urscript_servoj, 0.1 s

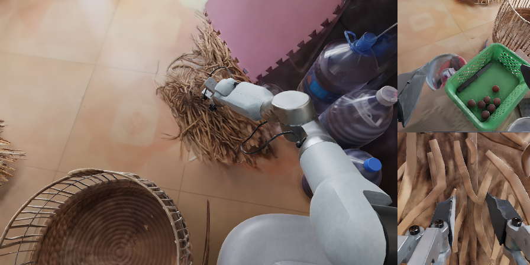R joints -51 37 0 28 70 -31 -8, 254 -766 54, 17 -24 -96, -57 -82 10, 32. L joints 143 -32 -138 -90 -50 34 79, 305 574 723, 71 -39 -59, -48 -88 -1, 92. Camera 252 -195 1189, 4 -35 -93, -99 -12 0
servoj([-0.8832, 0.6416, -0.0052, 0.4886, 1.2234, -0.5393, -0.1385]) # right
rq_move(167) # right
servoj([2.4999, -0.5581, -2.4009, -1.5769, -0.8679, 0.5914, 1.3855]) # left
rq_move(0) # left

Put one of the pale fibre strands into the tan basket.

servoj([-0.8660, 0.6551, -0.0165, 0.4540, 1.2092, -0.5299, -0.1565]) # right
rq_move(209) # right
